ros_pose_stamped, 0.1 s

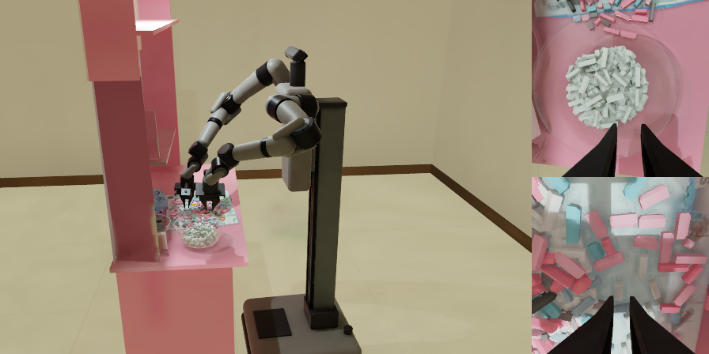R 481 -87 39, 7 -1 -100, 100 -6 7, 13. L 393 205 150, 6 -34 -94, -100 0 -6, 19. Base. Camera 438 1813 850, -15 -93 -34, -99 16 0
right_pose: {position: {x: 0.4808, y: -0.0873, z: 0.0389}, orientation: {x: 0.727, y: 0.686, z: 0.021, w: 0.030}}
right_gripper: {position: 0.0126}
left_pose: {position: {x: 0.3930, y: 0.2052, z: 0.1496}, orientation: {x: 0.693, y: -0.699, z: 0.143, w: 0.101}}
left_gripper: {position: 0.0190}
base: {forward: 0.0000, left: 0.0000, turn_left: 0.000}

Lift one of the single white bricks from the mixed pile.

right_pose: {position: {x: 0.4808, y: -0.0868, z: 0.0388}, orientation: {x: 0.726, y: 0.686, z: 0.022, w: 0.030}}
right_gripper: {position: 0.0119}
left_pose: {position: {x: 0.3929, y: 0.2052, z: 0.1495}, orientation: {x: 0.693, y: -0.699, z: 0.142, w: 0.101}}
left_gripper: {position: 0.0196}
base: {forward: -0.0001, left: 0.0001, turn_left: -0.001}
